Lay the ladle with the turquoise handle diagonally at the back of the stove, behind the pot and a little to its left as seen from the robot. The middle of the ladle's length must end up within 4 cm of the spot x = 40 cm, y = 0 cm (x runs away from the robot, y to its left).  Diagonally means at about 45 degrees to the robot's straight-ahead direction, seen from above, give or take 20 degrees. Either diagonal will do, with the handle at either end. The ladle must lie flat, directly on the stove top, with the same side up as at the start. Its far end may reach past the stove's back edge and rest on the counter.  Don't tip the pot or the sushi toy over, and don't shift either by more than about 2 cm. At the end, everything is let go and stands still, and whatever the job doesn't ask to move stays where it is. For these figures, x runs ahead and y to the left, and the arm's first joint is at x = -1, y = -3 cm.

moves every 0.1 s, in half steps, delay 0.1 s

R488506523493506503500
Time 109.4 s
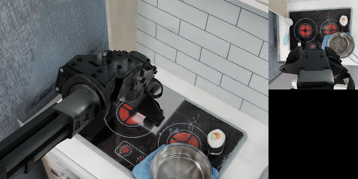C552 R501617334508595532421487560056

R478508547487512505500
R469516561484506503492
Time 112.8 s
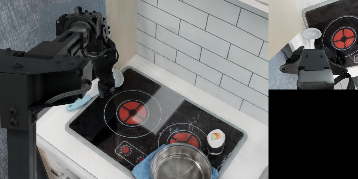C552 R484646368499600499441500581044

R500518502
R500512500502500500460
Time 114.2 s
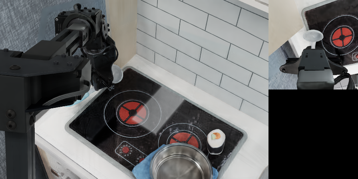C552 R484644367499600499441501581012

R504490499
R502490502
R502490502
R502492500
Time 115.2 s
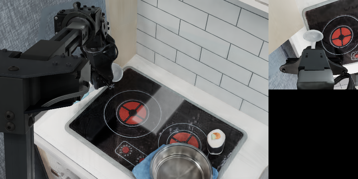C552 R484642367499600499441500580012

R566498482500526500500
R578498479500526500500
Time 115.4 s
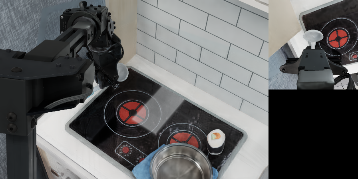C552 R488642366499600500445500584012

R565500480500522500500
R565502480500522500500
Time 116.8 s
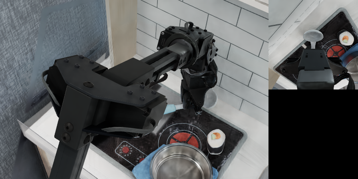C552 R525643355499600500482500598012

R515524495498516500500
R517522495500514500500
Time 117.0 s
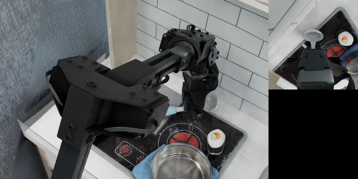C552 R526645354498600499486501599012

R518520499502512500500
R512520500502510500500
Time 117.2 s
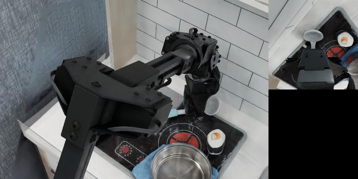C552 R527646354498600499489501599012

R508522500
R506518501
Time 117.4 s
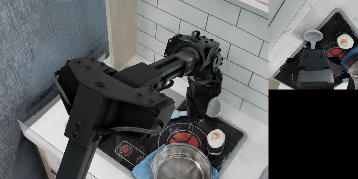C552 R528647354498600499491500600012

R506514499
R506512501
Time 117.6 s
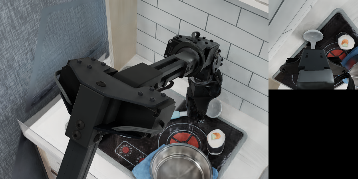C552 R528648354499600500491500600012

R506512499
R504512499
R504510499
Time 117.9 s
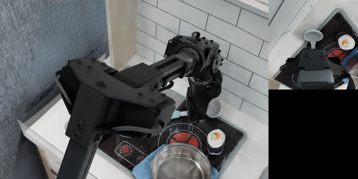C552 R528648354499600500491500600012

R504508497
R502506498
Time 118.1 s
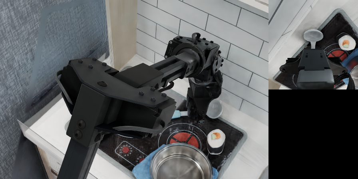C552 R528648354499600500492500600012

R500504498
R502504498
R500504498
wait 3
R500502500498498500518
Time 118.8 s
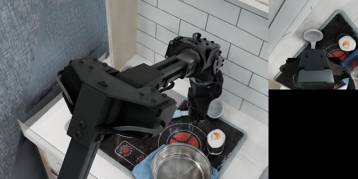C552 R528648354499600501492499600012

R500502500498498500518
R502498500500500500511
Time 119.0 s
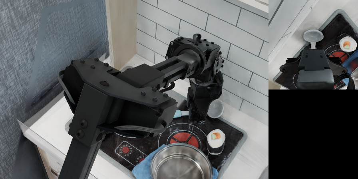C552 R529649355499600501492499600023

R500496500
R500496500
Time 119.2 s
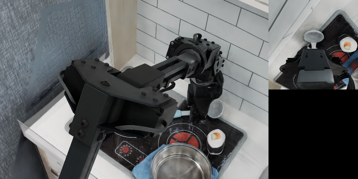C552 R529649355499600501492499600029

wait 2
R500480500500500500509
R500464500500500500509
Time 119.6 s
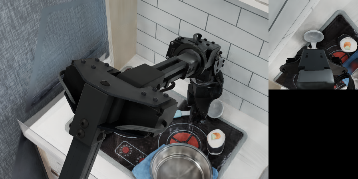C552 R529649355499600501492499600031

R493436495502500500516
R484420491502498500512
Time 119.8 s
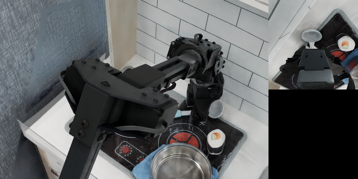C552 R528648353498600498493502600040

R473418487504498497513
R461436479502500498507
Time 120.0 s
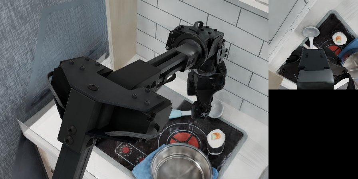C552 R528640353499600500493500600050

R469464486
R485480497
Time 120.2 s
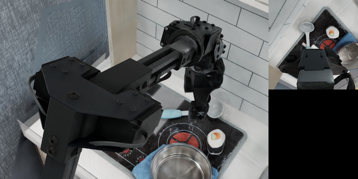C552 R525635349499600500495500600055

R492490500
R492492501
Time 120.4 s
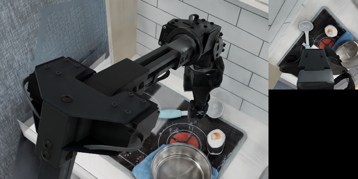C552 R525635349499600500495500600055

R494492501
R494492501
R494492501
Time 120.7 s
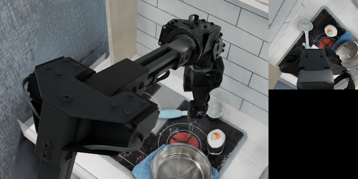C552 R525634349499600500495500600055

R494494501
R496498501
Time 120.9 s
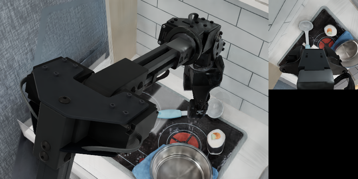C552 R525634349499600500495500600055

hold
hold
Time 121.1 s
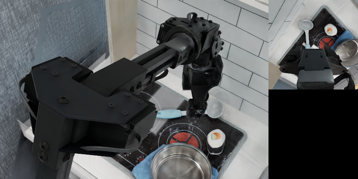C552 R525634349499600500495500600055

hold
hold
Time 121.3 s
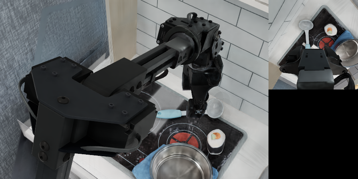C552 R525634349499600500495500600055

hold
hold
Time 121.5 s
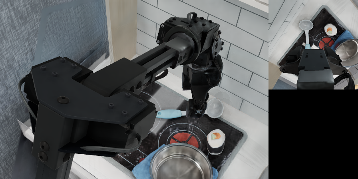C552 R525634349499600500495500600055

hold
hold
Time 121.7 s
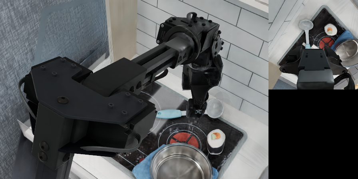C552 R525634349499600500495500600055

hold
hold
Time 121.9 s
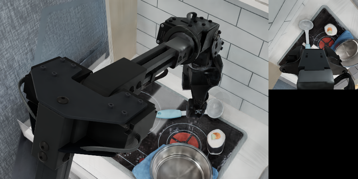C552 R525634349499600500495500600055

hold
hold
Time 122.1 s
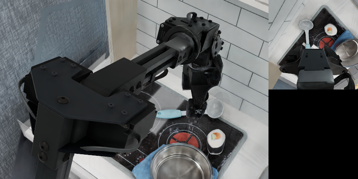C552 R525634349499600500495500600055

done
